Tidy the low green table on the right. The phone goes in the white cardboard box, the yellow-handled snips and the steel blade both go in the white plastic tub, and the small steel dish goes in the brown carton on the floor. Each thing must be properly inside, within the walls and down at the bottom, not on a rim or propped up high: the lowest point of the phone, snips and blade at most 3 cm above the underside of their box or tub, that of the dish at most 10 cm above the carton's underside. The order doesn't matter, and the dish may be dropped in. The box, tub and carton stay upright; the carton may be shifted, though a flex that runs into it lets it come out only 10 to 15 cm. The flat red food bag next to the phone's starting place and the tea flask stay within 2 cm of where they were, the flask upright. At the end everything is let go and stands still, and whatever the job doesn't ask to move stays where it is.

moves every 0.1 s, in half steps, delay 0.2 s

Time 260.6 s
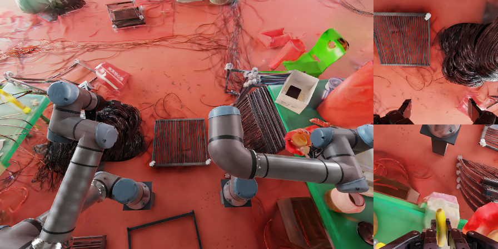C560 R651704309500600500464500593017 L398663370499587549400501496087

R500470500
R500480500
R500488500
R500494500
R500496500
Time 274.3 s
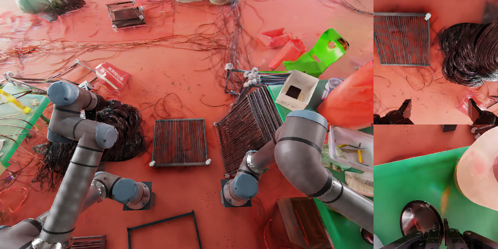C560 R692708244500600500514500599009 L398663370499587549400501496087

R500446500500500500491
R500446500
R500446500
R500444500
R499446501
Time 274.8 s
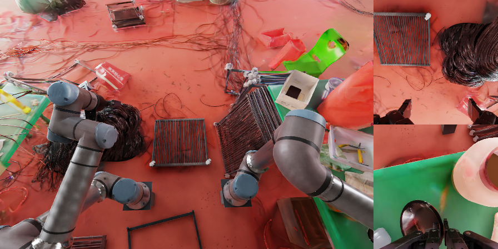C560 R692701244500600501514499599009 L398663370499587549400501496087

R499458501
R499470501
R500480500
R500488500
R501492501
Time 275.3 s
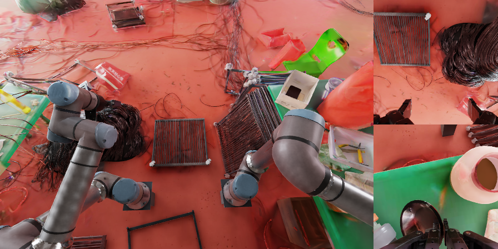C560 R692694244500600501514499599009 L398663370499587549400501496087

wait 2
R496500498
R484502491500498500491
R463506480501494499491
R438512467504488499491
R413516457506482497491
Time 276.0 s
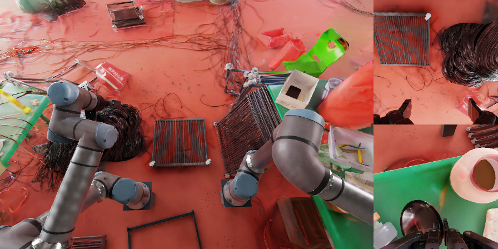C560 R691693244500600500514500599009 L398663370499587549400501496087

R391522450507478496491
R370528447507474493491
R353536447507470493491
R340546453508466491491
R334554461508464491491
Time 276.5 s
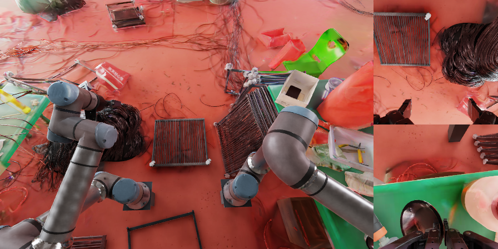C560 R678695237501600503505497600009 L398663370499587549400501496087

R330562472508462488491
R332570484506460486491
R337578495504460483491
R348584507502460482491
R360588515501462483491
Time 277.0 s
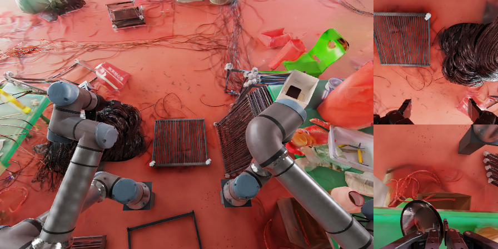C560 R653703231506600508486493599009 L398663370499587549400501496087

R376590523498464483491
R391588525498466483491
R406586527497470484491
R422580527495472486491
R439572525496476487491
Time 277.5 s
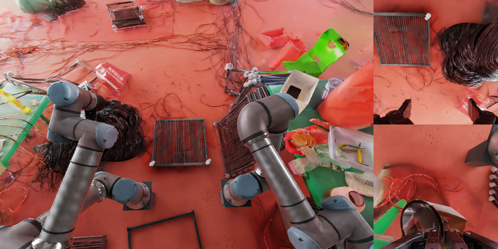C560 R632715233513599510466495594009 L398663370499587549400501496087

R454560520496480490491
R468544515496486493491
R481530509497492494491
R488518505
R494510503
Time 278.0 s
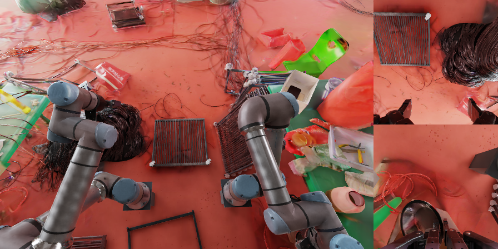C560 R623725237518598510455499589009 L398663370499587549400501496087

R499506501
R499504501
hold
hold
R508510500503498497491
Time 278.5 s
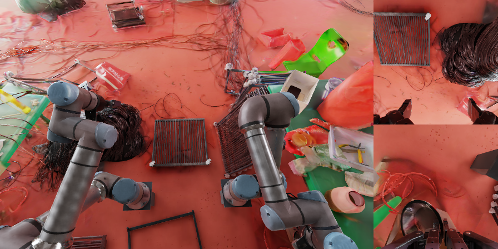C560 R622727237519598510454500589009 L398663370499587549400501496087

R533532500511496488491
R566560502520492474491
R603590510529490458492
R636612520539488441492
R657624534545490430492
R667620546548494419492
R664608557549500416492
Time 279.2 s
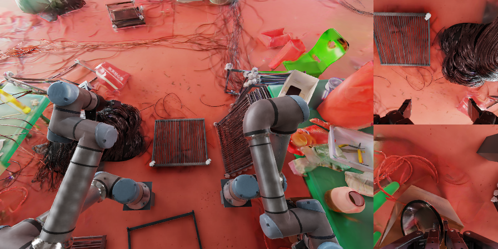C560 R633736238533592521450498587009 L398663370499587549400501496087

R651588561544508417492
R630564558540512424492
R603544550533514435492
R574526538524514452492
R547514525515510468492
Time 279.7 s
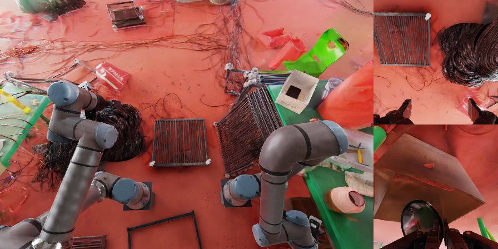C560 R657752246566563540449498586009 L398663370499587549400501496087

R526508514508506482492
R512504508505504490492
R505502503
hold
hold
